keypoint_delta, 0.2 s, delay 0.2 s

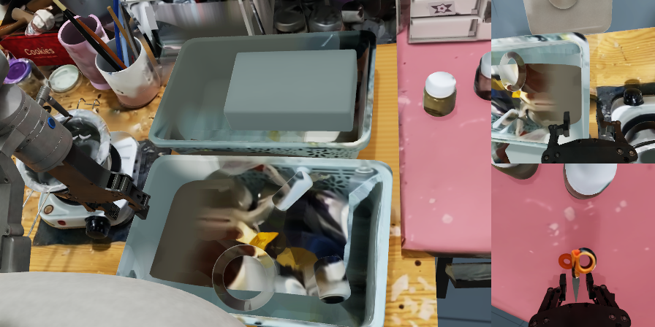R 252 657 399, -5 99 10, 85 0 53, 29. L -296 587 335, 20 98 -4, -96 21 18, 40. Camera 688, -19 82 53, 97 23 0

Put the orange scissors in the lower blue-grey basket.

R500519499514499509485500491 L500500500504499499495501501
